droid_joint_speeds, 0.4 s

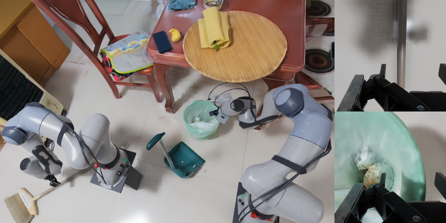R joints -17 70 33 -102 -119 170 -101, 536 -97 210, 31 33 -89, 53 -84 -13, 75. L joints 89 69 14 -104 -63 169 18, -189 877 116, -4 2 -100, -68 -73 1, 81. Camera -182 -162 1498, 43 27 -86, 30 -94 -15

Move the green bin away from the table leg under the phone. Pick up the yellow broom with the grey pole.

[0.00, -0.01, 0.00, -0.01, 0.00, 0.00, 0.00, 0.15, 0.00, 0.15, -0.01, 0.12, -0.02, -0.04, -0.02, 0.07]
